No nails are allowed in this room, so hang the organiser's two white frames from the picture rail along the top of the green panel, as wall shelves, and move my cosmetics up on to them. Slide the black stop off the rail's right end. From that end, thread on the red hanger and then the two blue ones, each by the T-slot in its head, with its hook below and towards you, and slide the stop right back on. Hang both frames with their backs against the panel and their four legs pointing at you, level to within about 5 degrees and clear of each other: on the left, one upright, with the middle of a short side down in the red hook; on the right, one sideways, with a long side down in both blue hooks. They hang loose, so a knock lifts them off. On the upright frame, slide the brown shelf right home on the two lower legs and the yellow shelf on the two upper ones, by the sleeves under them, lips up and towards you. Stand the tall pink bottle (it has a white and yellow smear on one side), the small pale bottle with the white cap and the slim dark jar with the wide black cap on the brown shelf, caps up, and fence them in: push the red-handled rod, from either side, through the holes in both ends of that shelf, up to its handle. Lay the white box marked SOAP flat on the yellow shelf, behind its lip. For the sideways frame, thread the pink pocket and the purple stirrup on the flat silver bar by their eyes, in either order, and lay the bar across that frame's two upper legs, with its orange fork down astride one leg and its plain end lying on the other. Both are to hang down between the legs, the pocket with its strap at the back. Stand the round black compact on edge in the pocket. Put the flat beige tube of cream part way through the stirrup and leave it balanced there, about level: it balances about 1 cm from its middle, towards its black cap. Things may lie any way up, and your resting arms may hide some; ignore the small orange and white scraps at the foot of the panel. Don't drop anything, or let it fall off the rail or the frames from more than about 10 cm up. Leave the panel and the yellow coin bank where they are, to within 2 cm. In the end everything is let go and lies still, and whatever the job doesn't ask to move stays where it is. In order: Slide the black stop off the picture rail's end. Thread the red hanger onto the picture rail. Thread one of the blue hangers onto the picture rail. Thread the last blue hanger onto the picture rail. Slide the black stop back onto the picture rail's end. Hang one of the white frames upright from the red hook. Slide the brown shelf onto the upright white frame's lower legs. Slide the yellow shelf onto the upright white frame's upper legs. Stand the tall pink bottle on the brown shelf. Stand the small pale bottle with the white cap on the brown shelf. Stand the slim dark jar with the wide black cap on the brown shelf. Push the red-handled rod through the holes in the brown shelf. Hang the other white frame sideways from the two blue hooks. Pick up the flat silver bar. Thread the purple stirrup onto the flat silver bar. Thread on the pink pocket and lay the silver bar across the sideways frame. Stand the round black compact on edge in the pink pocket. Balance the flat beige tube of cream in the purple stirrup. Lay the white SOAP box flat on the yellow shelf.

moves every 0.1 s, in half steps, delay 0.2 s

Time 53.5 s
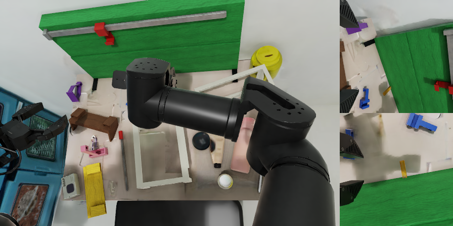C568 R464687340499595530524471593044e519603271 L370664319538557573589500454108e344617187

R521544489462514501500
R516528498476510499500
R502512500490502499500
R501500506
R497496504
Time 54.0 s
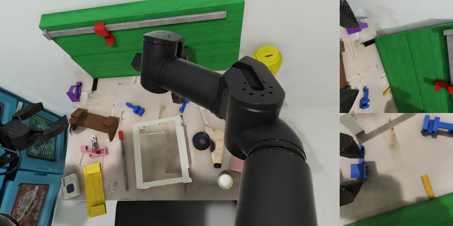C568 R469698336499600498534502594044e511598276 L370664319538557573589500454108e344617187

R497496504
R497496506
R499496506
R499496506
R499496504
R499496504
R499498506
R499498506
R499496504
R499496504
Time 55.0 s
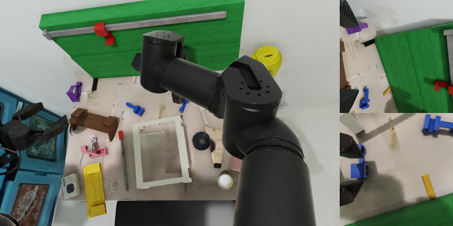C568 R469698336500600498534502594044e510598277 L370664319538557573589500454108e344617187

R499496506
R499498506
R499498506
R499496504
R499502504
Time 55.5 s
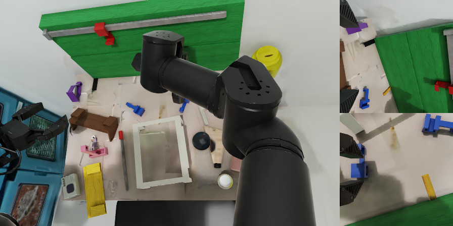C568 R469698336500600498534502594044e510598277 L370664319538557573589500454108e344617187

R501508504
R499518506
R499526506
R499526504
R500522502
R498514502
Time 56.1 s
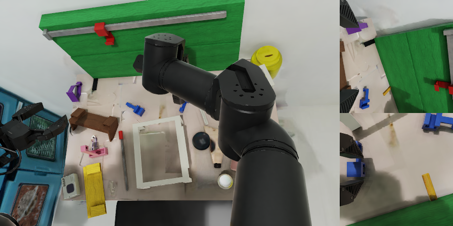C568 R469703336500600498534502594044e508599276 L370664319538557573589500454108e344617187

R498508502
R499504504
R499502504
R499500504502500500460
R499500504502500500460
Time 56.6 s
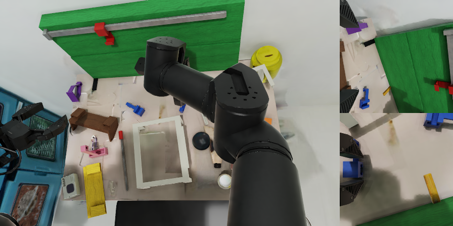C568 R469705336500600498534502594044e506600275 L370664319538557573589500454108e344617187

R498500502502500500467
R498500502502500500470
R498500502500498500470
R498500502500498500470
hold
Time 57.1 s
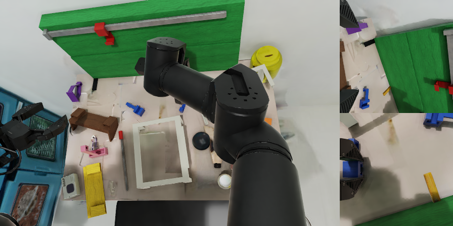C568 R469705337500600499534501594031e507600275 L370664319538557573589500454108e344617187

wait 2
R498488502
R500478502
R499452504
R497434506504498499490
R490418515514490502490
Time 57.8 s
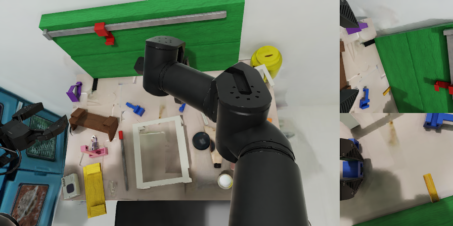C568 R470702336500600498534501594031e509599276 L370664319538557573589500454108e344617187

R488414518519484504490
R491404519527482504490
R491394523535480505490
R497384521544482512490
R505374522551486515490
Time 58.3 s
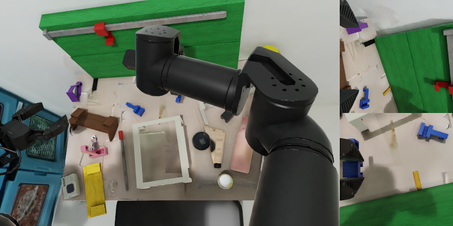C568 R468679340497598517522484596031e525595274 L370664319538557573589500454108e344617187

R524378511553496519490
R531382508556504525490
R553396501556514523490
R564406497555520521490
R580422493554526515490
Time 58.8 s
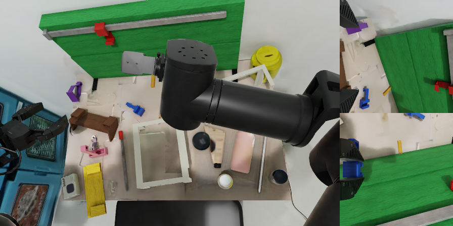C568 R473650345483579560525445580031e546597261 L370664319538557573589500454108e344617187

R590434494554528509490
R596454497552526497490
R605468504551524487490
R597488515547516472490
R593498528543510460490e518492469
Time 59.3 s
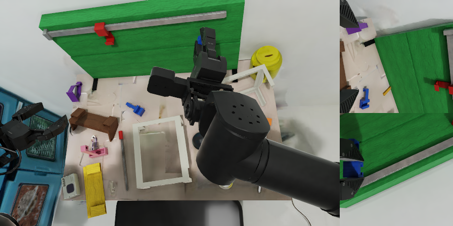C568 R495629347497535594542415533031e558606237 L370664319538557573589500454108e344617187

R562510544532500453490
R544518555521494449490
R523508549515492460490
R513504539508496473490
R503500522504498487490
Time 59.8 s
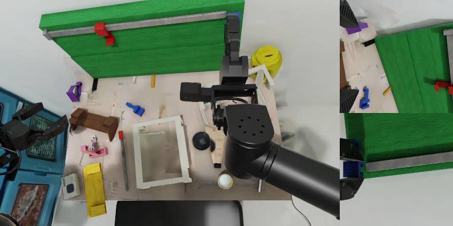C568 R512628357505502600508400502031e561604233 L370664319538557573589500454108e344617187

R499496508
R498494502
R498494502
R498494502
R498494502
hold
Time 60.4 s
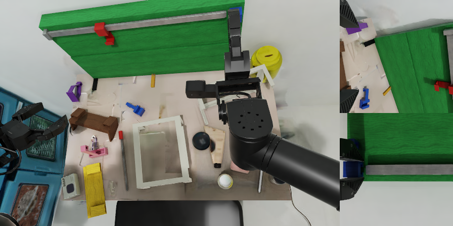C568 R513629360504499600500400499031e561603236 L370664319538557573589500454108e344617187

hold
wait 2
R498500500498500500490
R496500501496502501490
R492500501496502503490
R486500502496502503490
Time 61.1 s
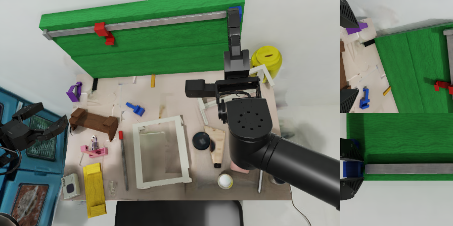C568 R513629361504500600499400500031e561603236 L370664319538557573589500454108e344617187

R486500502
R484498500
R488500500
R488500500
R490500499
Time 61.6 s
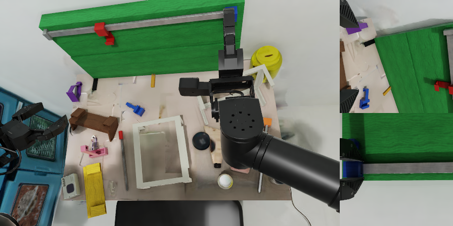C568 R510629361505502600500400502031e559605238 L370664319538557573589500454108e344617187

R492500499
R494500499
R496500499
R496500499
R496500501
R496500501
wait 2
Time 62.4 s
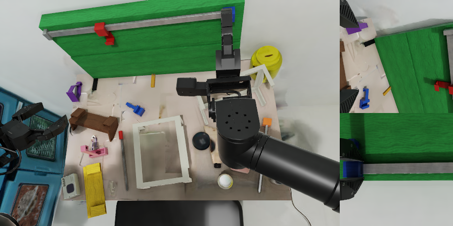C568 R509629361505502600500400502031e558605239 L370664319538557573589500454108e344617187

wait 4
R494500499500500500508
R490500499
R474500500
R460500499500496502500
R441500500
R432500501
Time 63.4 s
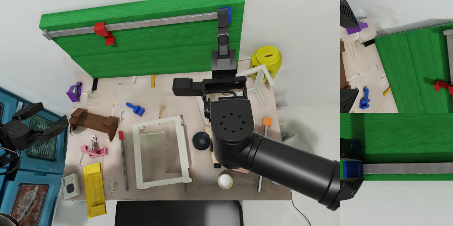C568 R505629361505502600500400502031e555607240 L370664319538557573589500454108e344617187

R424502502
R424500502
R422500502
R422500502
R424500502
